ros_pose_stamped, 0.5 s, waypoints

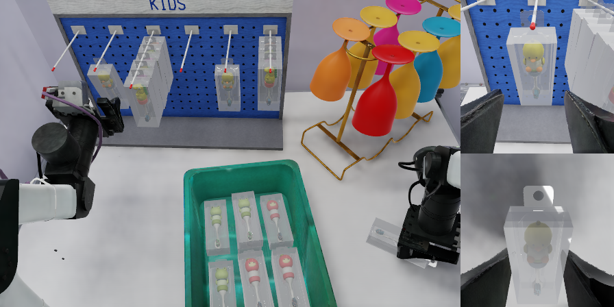R 238 -335 31, -14 -16 -98, -87 50 4, 48. L 470 311 237, 98 -3 21, -3 -100 1, 67. Camera -122 -4 751, 65 5 -76, 2 -100 -4
right_pose: {position: {x: 0.2379, y: -0.3351, z: 0.0314}, orientation: {x: 0.501, y: -0.859, z: 0.034, w: 0.101}}
right_gripper: {position: 0.0483}
left_pose: {position: {x: 0.4701, y: 0.3106, z: 0.2366}, orientation: {x: 0.629, y: -0.004, z: 0.777, w: 0.015}}
left_gripper: {position: 0.0665}

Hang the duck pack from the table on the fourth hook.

right_pose: {position: {x: 0.2555, y: -0.3248, z: 0.0761}, orientation: {x: 0.565, y: -0.815, z: 0.106, w: 0.071}}
right_gripper: {position: 0.0353}
left_pose: {position: {x: 0.3869, y: 0.3201, z: 0.2568}, orientation: {x: 0.696, y: -0.035, z: 0.716, w: 0.047}}
left_gripper: {position: 0.0657}
